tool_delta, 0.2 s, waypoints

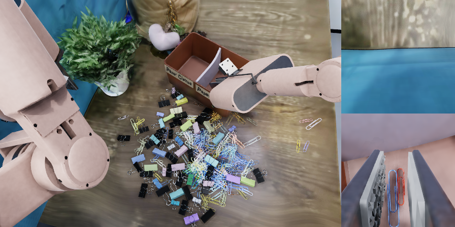R 64 538 338, -38 78 50, 80 0 61, 13. L -252 380 213, 1 100 0, -22 0 -98, 82. Camera 592, -10 90 43, 99 11 0

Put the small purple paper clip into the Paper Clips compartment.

R504501481500500500499 L500500500
